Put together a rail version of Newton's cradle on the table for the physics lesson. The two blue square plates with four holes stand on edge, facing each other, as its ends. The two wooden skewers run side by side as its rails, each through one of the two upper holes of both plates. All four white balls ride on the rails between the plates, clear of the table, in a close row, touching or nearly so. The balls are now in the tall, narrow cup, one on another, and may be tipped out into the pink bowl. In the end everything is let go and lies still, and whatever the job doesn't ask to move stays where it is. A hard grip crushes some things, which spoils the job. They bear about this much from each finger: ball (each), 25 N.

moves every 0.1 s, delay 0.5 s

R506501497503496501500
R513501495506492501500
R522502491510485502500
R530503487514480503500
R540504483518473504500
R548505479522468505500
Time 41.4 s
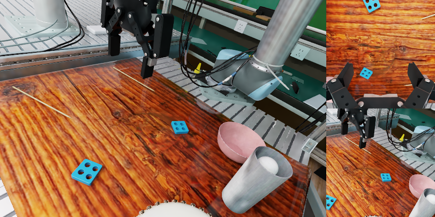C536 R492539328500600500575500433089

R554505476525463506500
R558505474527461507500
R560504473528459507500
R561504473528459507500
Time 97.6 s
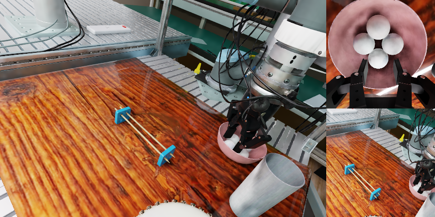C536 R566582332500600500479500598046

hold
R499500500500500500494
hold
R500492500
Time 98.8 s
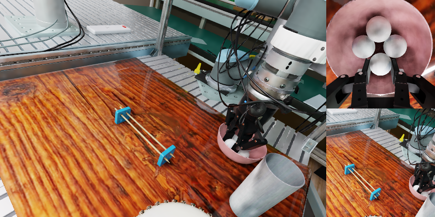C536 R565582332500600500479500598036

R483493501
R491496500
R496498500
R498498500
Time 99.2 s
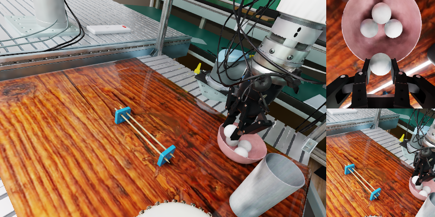C536 R559570332500600500479500598036

hold
hold
hold
hold
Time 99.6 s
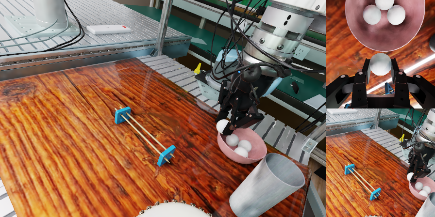C536 R554568332500600500479500598036

hold
R494500501500503500500
R488500502500506500500
R473500505500513500500
R460500507500520500500
R444500510500527500500
R433500511500533500500
R425499513500536500500
R421499514500539500500
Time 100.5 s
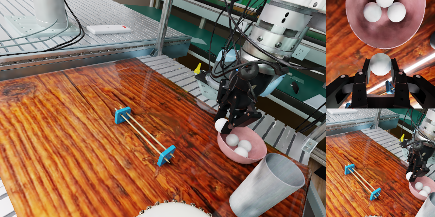C536 R552567332500600500481500598036

R418499514500540500500
R417499514500540500500
R417499514500540500500
R417500515500540500500
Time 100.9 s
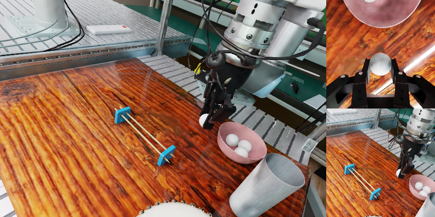C536 R540567334500600500501500600036

R423506514500537500500
R429512513500534500500
R449524509500525500500
R466534506499516500500
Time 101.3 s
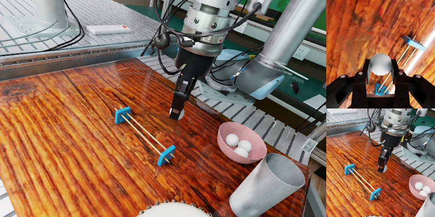C536 R521567338500600500533500594036

R481535503499509500500
R491534501500505500500
R496526500
R499520500
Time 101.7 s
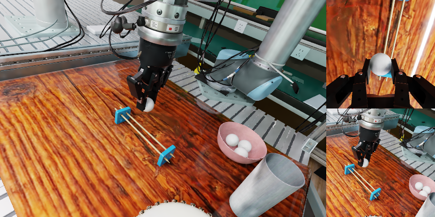C536 R502568341500600500561500579036

R500513500
R500508500
R501505500
R501503500
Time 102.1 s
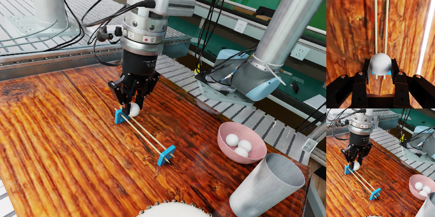C536 R495575342500600500569500573036

R501502500500500500509
R501502500500500500509
R501501500500500500509
R500501500500500500509
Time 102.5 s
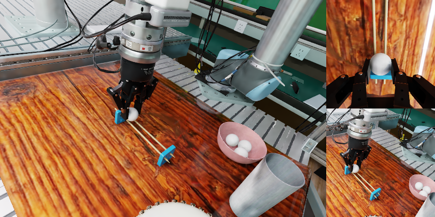C536 R495579342500600500569500572036

R500500500500500500506
hold
hold
R500492500
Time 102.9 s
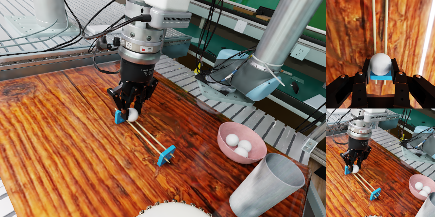C536 R495579342500600500570500572038

R500484500
R511468498500503500500
R522454495499506500500
R546460491499513500500
R567471487499518500500
R584483484499523500500
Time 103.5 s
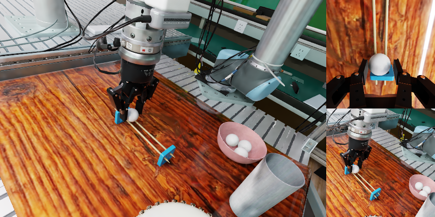C536 R495579342500600500570500572045

R595493483500526500500
R600498483500528500500
R602500483500529500500
R603501483500529500500
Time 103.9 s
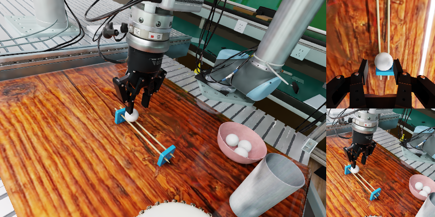C536 R500571341500600500573500568045

R604502483500529500500
R603502483500529500500
R603502484499528500500
R592501485499525500500
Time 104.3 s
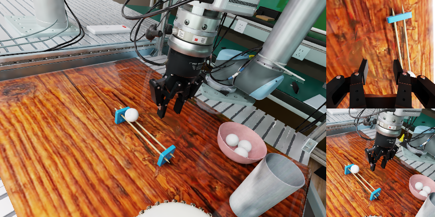C536 R522568337500600500586500552045

R582501487499523500500
R565500489499518500500
R552500492500515500500
R535500494500510500500
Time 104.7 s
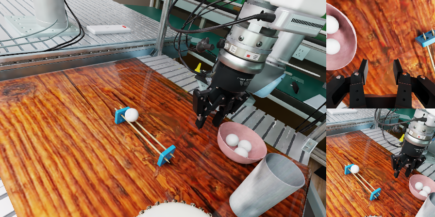C536 R547569332500600500596500530045

R521499497500506500500
R511499498500503500500
R505499499
R502500499
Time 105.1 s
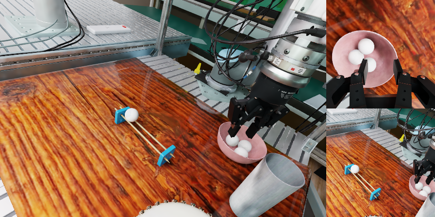C536 R567570329500600500599500511045

hold
hold
hold
hold
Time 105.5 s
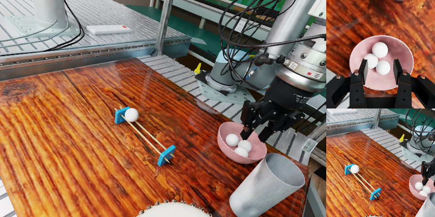C536 R573570328500600500600500504045

R500507500
R500516499
R500531499
R500544500
R500544500
R500540501
R500532501
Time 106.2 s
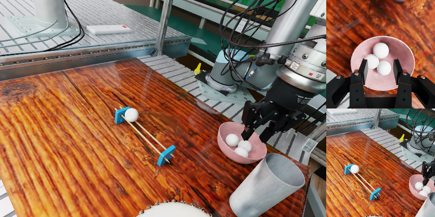C536 R574570328500600500600500504045

R500526501
R500518501
R500512501
R500507501500500500491
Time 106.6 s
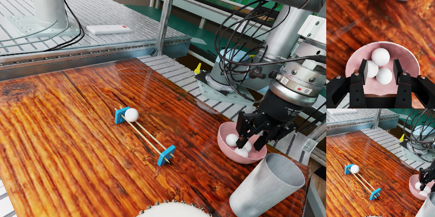C536 R574578328500600500600500504045

R500504501500500500491
R500502501500500500491
hold
R500499501500500500494
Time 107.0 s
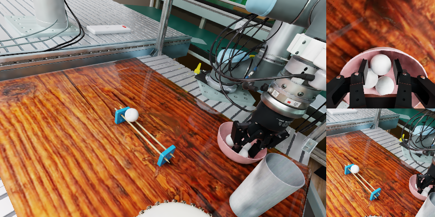C536 R574585328500600500600500504045

hold
R500490500
R500482500
R498460500
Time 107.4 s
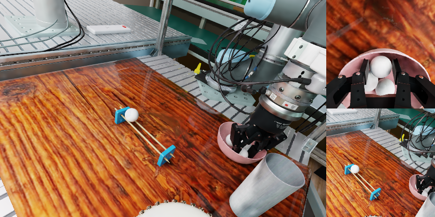C536 R574586328500600500600500504039

R495440499
R479441501
R463448502
R460464503
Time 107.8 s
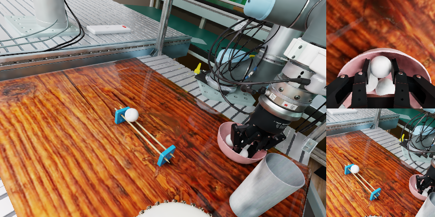C536 R574586328500600500600500504037

R461477503
R472487502
R483492501
R491496500
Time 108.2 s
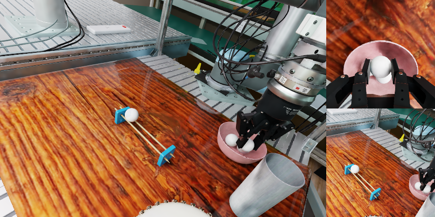C536 R572575328500600500600500504037

R496497500
R498498499
R499498499
hold
